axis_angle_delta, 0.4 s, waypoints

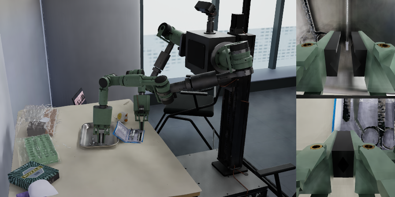R 362 -15 21, 17 49 -86, 94 -34 0, 0. L 621 58 23, 8 -5 -100, -97 23 -9, 12. Camera 943 1675 858, -32 -88 -34, -94 35 0

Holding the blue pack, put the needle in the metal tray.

right position: -0.1 -0.1 0.0; rotation: 0.02 0.81 0.59 0.1
left position: -0.1 0.3 1.0; rotation: -0.04 0.89 0.46 0.8; gripper: 1.4
